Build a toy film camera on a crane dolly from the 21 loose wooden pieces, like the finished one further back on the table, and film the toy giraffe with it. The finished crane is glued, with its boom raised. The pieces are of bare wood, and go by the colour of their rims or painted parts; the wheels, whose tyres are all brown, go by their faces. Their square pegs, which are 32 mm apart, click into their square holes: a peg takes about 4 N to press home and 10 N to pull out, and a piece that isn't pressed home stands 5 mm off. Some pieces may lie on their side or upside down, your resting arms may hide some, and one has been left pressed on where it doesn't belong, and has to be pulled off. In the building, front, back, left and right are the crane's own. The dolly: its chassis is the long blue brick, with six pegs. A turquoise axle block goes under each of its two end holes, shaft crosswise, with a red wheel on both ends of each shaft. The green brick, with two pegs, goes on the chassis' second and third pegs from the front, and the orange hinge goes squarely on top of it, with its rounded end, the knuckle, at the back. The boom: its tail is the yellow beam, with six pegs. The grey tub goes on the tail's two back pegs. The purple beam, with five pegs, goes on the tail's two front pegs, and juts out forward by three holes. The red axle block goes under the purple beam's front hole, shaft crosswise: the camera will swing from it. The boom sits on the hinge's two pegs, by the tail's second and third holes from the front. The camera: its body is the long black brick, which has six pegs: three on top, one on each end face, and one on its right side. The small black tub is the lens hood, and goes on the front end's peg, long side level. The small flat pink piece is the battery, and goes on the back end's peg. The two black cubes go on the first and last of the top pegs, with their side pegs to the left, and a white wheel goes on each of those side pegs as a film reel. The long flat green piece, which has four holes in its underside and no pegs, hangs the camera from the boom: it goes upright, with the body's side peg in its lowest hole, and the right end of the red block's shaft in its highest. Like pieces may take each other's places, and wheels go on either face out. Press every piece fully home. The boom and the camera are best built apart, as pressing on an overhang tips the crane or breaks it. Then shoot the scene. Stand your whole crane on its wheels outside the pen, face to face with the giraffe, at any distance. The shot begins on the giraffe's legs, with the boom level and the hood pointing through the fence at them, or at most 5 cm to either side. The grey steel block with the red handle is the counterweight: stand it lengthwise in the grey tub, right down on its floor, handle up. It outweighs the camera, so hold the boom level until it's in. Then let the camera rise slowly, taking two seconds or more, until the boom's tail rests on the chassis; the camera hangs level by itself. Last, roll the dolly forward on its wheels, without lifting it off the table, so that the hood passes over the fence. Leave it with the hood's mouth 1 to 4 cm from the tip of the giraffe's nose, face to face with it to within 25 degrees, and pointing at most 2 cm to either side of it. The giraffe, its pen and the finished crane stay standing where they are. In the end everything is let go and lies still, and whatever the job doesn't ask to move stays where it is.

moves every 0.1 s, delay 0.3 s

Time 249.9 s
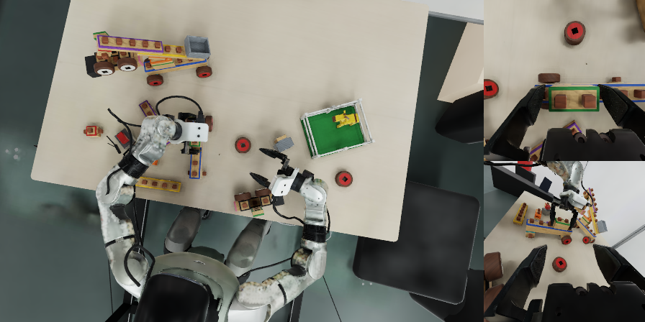C586 R508697265412520543531455584071e544688197 L470714284549587503494506400082e424673244

R526510493494514504500 L487475499502502501500
R535511491493520505500 L487470497505508502500
R535508492494520505500 L492473494508514504500
R535508493495521505500 L497480493510519505500
R536508493495521505500 L498485493511520507500
R536509492494521505500 L500490493511520507500
R537509492494521505500 L500491492511519507500
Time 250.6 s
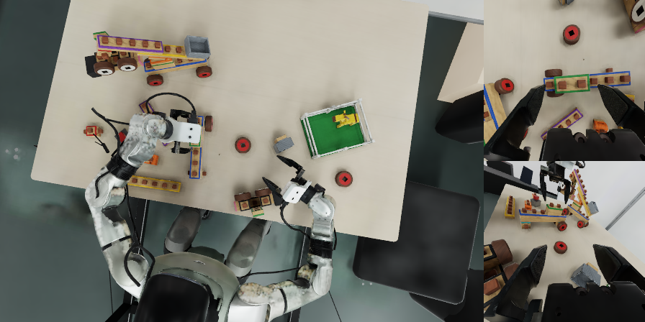C586 R522704261425523562554466577071e547688187 L466702283546589504481514403082e421668243

R537509492494521505500 L500494490510520507500e495488497
R538510492494521505500 L500495488509520507500e495487497
R539510492493521505500 L501499486508521507500
R540511491493522505500 L502502483507521507500
R541512491493522505500e498499486 L501502484507521508500
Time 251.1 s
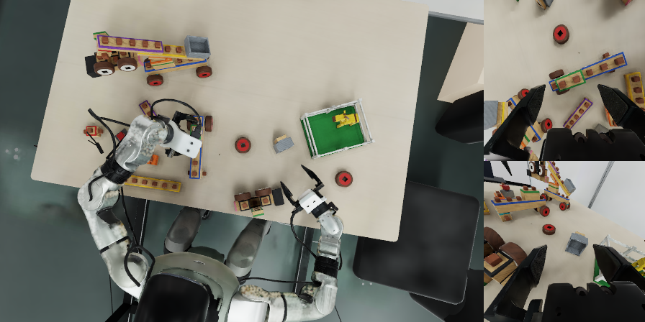C586 R538710257447527580578478559071e548686178 L466697280538592508452527416082e419664242

R540513490493522504500e498500488 L501503485507520508500
R541512490493523504500 L501505486507520509500
R542515489492523504500 L500507487506520509500e500492499
R542514489492522504500 L500509490506521509500e502492500
R543515488492522505500 L499513491504521509500
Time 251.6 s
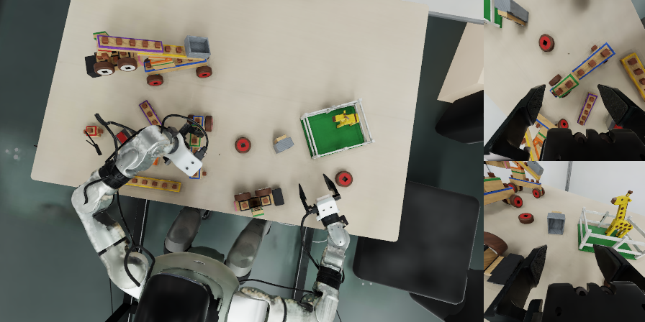C586 R554716253472534590594489534071e548685172 L467698273530595506427527438082e418661241

R543517487491523505500 L499517491503521510500
R544517487491523504500 L499515493504521510500
R540518491491521504500 L498516496503519510500
R536517494493518503500 L498515498502517509500
R526517495494514503500 L498513499501513507500e508495502
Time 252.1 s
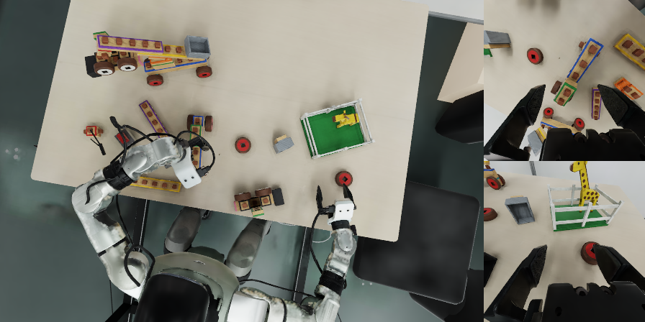C586 R570722249498543590600498503071e548684172 L467702269518598506408519467082e419660242

R515514493495508502500 L498515498501513508500e509495503
R508509494497504501500 L497518497501515509500
R504505496 L498516498500511507500
R502503497 L498513500500508505500
R501503497 L498513500499505504500
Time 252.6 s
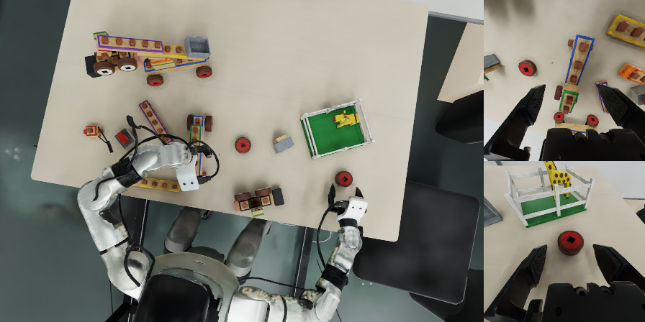C586 R580727249511549587599501486071e548686175 L467707268508599507401508491082e423659243

R501503497 L498513499499505503500e506498501
R501502498 L498512500499504503500e505497501
R501502498 L498512500499504503500
R501501498 L499512499499504503500
L499509500500503502500
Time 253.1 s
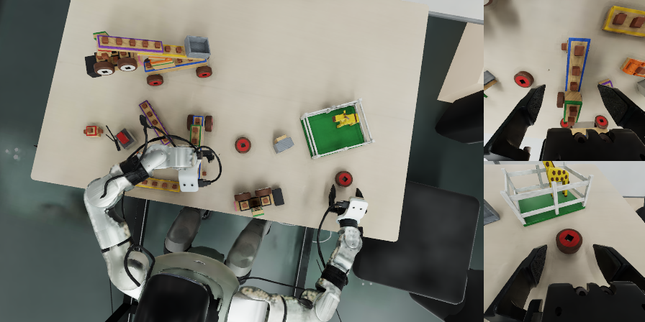C586 R580727248512549586599501486071e548686175 L466711268502600508400502502082e426660244

L498507500
L498505500
L499504499
L499503499
L499503499
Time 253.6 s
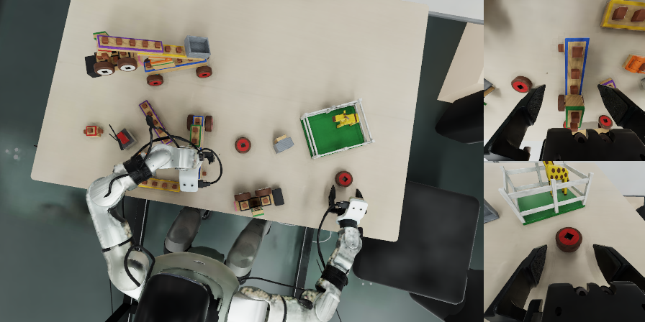C586 R580727248512550586599501486071e548686175 L467714268501600508400500506082e427660245

L499504499
L499503499
hold
hold
hold
R501504507 L499509502500500501470
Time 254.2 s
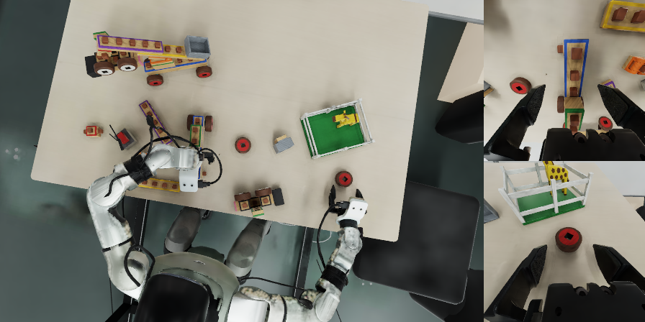C586 R580727248512550586599501485071e548686175 L466715267500600507400500506082e427660245

R503508513499500500500 L498515503500500501470
R502512514 L498518504500500501482
R501516508496499500500 L498514504
R500512503496499500500 L499509503
R500510504 L499507502
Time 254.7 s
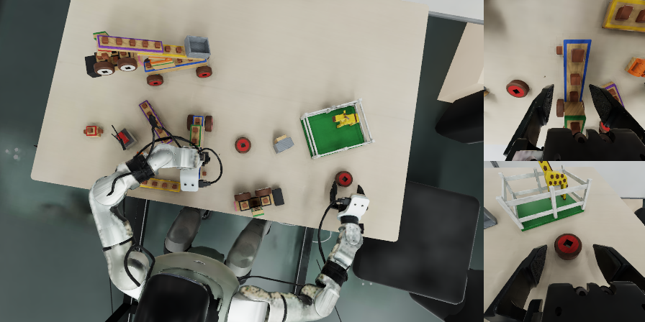C586 R581727252513548587599502485071e548687179 L466719268500600506400499505053e428662245

R498509505 L499507501
R498509507 L500508501
R498508507 L500508501
R498508507 L500508501
R498507506 L500507502
